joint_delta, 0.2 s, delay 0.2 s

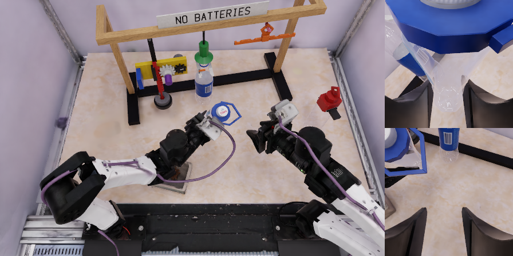R joints 35 37 35 -9 1 0, 239 -141 246, 80 55 -22, 57 -82 -1, 44. L joints -54 84 35 48 -16 27, 306 -7 201, 79 -61 -3, -55 -70 -45, 33. Camera -157 16 960, 49 4 -87, 1 -100 -4

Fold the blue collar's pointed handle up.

R498496483538481488501 L591513587369793415467
